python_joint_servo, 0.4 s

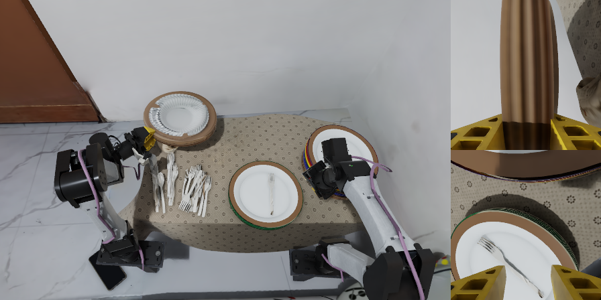R joints 8 64 49 -56 -4 61, 230 -263 136, 31 12 -94, -73 -60 -32, 34. L joints 20 104 30 63 66 99, 381 288 138, 69 -72 -8, -7 4 -100, 29. Camera -159 19 965, 51 1 -86, 5 -100 2
right.servo_j([0.146, 1.119, 0.861, -0.984, -0.077, 1.061])
right.gripper.move(0.034)
left.servo_j([0.344, 1.819, 0.529, 1.094, 1.145, 1.731])
left.gripper.move(0.029)

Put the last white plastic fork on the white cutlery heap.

right.servo_j([0.358, 1.275, 0.936, -1.008, -0.013, 0.909])
left.gripper.move(0.000)
